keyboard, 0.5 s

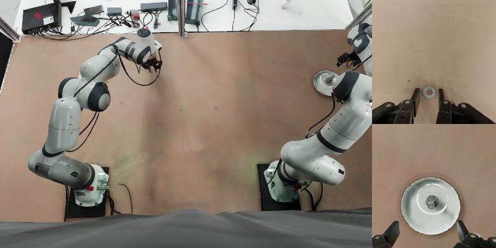R 914 1125 744, 0 100 0, 100 0 3, 87. L -224 1285 818, -1 100 0, 100 1 3, 31. Camera 1309, 0 95 33, 100 1 0

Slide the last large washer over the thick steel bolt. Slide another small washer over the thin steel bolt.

L> x1
